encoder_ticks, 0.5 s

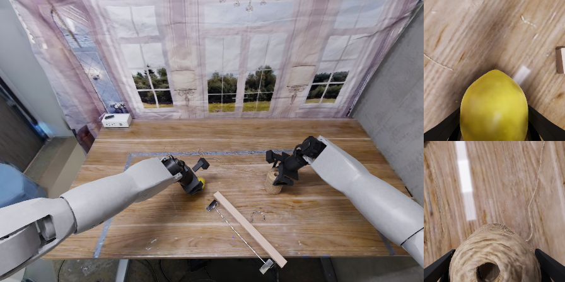R joints -33 -38 44 75 9 -25 67, 633 -200 94, 8 41 -91, 98 -18 1, 72. L joints 51 40 -83 -76 46 39 17, 627 127 34, 24 -34 -91, -82 -58 0, 59. Torso joints -100. Base. Camera 157 59 814, 68 0 -73, 0 -100 0
1670,1619,2552,2904,2153,1762,2809,72,2624,2501,1109,1179,2576,2494,2242,59,-100,0,0,2048

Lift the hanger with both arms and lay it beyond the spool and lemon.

1670,1622,2550,2902,2153,1762,2809,90,2624,2500,1109,1180,2572,2492,2245,76,-100,0,0,2048
